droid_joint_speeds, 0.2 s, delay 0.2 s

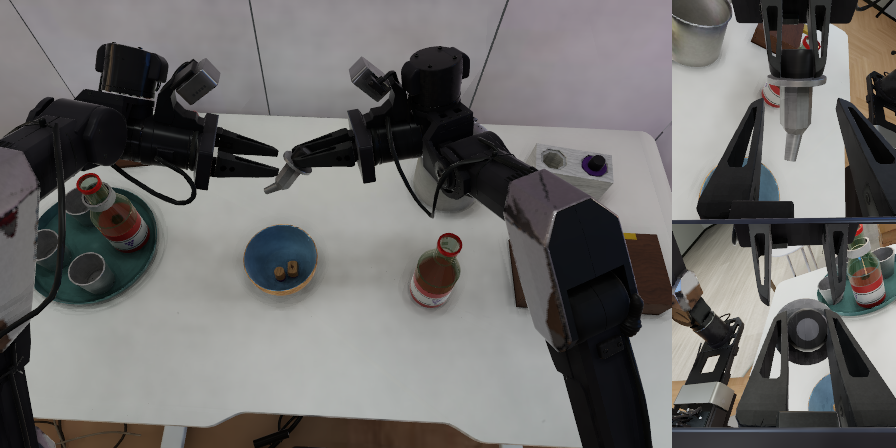R joints 26 144 -114 -10 76 7, 423 49 283, -20 98 -8, 90 15 -42, 24. L joints -10 126 -99 26 -70 24, 413 96 283, 3 -96 -29, -89 -16 43, 47. Camera 52 -4 790, 48 2 -88, 4 -100 0

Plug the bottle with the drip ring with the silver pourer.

[0.00, 0.00, 0.00, 0.00, 0.00, 0.00, 1.00, -0.06, 0.01, 0.13, -0.24, 0.04, -0.12, 0.51]
